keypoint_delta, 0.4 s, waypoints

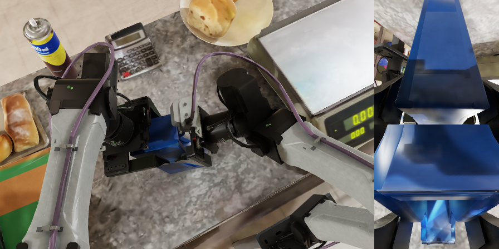R -21 694 226, -90 42 -10, -11 0 99, 66. L -56 655 219, 33 94 3, -12 1 99, 86. Camera 825, 0 93 37, 100 0 0

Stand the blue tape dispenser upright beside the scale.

R497476500508518512511520488 L452494487407511497403514487
